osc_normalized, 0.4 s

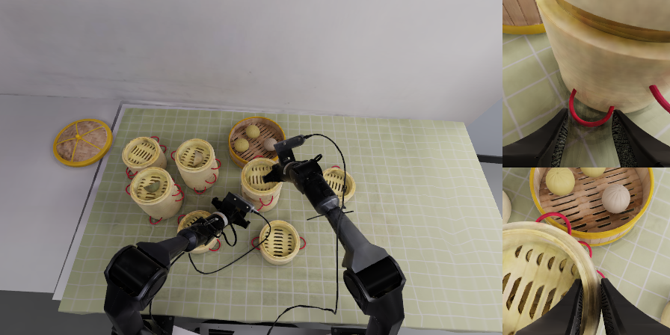R 478 -51 156, 48 23 -85, 44 -90 1, 15. L 397 66 24, 62 -40 -68, -55 -83 0, 39. Camera 76 19 926, 46 2 -89, 7 -100 1

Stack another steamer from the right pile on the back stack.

[0.000, -0.003, -0.035, -0.009, 0.019, -0.003, 0.43, 0.000, 0.000, 0.000, 0.000, 0.000, 0.000, 1.00]
